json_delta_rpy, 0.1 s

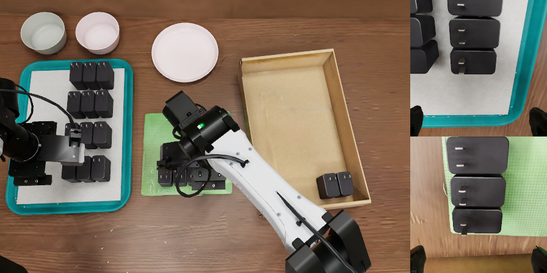R 306 -7 123, 0 -1 -100, 100 3 -1, 83. L 306 337 146, -3 0 -100, -100 -5 3, 83. Camera 149 2 877, 28 0 -96, 1 -100 1

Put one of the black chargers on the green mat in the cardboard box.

{"left": {"grip": 0.89}}
